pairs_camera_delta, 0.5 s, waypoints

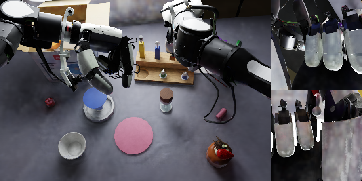R 99 -118 747, -45 35 82, -14 88 -45, 11, tips 40 89 65, 43 52 70, 22 73 5, 37 71 -9, 48 71 -25. L -36 -10 590, 52 58 -62, 85 -27 46, 23, tips 45 -95 69, 44 -46 72, 22 -72 11, 34 -72 -3, 47 -70 -18. Camera 712, -8 -47 -88

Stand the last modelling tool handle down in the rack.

R: position x=-4 y=+4 z=+5 rotation rx=-0.1 ry=-0.4 rz=-1.2 grip=-10 thumb thumb_x=+0 thumb_y=+0 thumb_z=+0 index index_x=+0 index_y=+0 index_z=+0 | L: position x=+0 y=+0 z=+0 grip=+6 thumb thumb_x=+0 thumb_y=+1 thumb_z=+0 index index_x=+0 index_y=+0 index_z=+0
